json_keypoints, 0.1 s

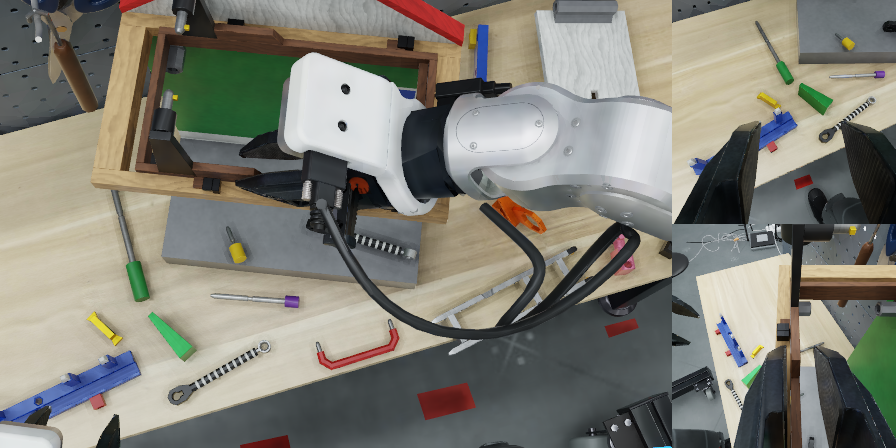R 298 64 271, 29 84 -47, 94 -33 -1, 15. L 191 229 138, 74 -28 -62, -35 -94 0, 45. Camera 116 59 791, 26 -6 -96, -24 -97 0
{"right": {"points": [263.8, -36.6, 327.2, 281.8, 69.6, 271.4, 315.0, 58.1, 271.2]}, "left": {"points": [102.8, 262.1, 211.6, 179.8, 198.6, 137.5, 202.7, 259.2, 137.7]}}

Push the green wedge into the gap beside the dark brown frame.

{"right": {"points": [262.6, -37.8, 327.9, 279.8, 68.6, 272.1, 314.1, 56.8, 272.0]}, "left": {"points": [104.4, 260.8, 210.9, 182.7, 198.8, 136.8, 204.3, 260.2, 136.9]}}
